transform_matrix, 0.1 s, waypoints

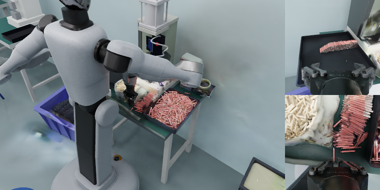R 215 -82 39, 0 0 -100, 15 -99 0, 12. L 294 338 172, 77 -23 -59, -25 -97 4, 102. Camera -570 -798 1000, 60 48 -64, 62 -78 0
right matrix: 0.988 0.153 0.000 0.215 0.153 -0.988 0.003 -0.082 0.000 -0.003 -1.000 0.039; gripper: 0.012
left matrix: 0.582 -0.254 0.772 0.294 -0.119 -0.966 -0.229 0.338 0.804 0.041 -0.593 0.172; gripper: 0.102

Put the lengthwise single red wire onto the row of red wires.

right matrix: 0.987 0.158 0.002 0.216 0.158 -0.987 -0.002 -0.079 0.002 0.002 -1.000 0.030
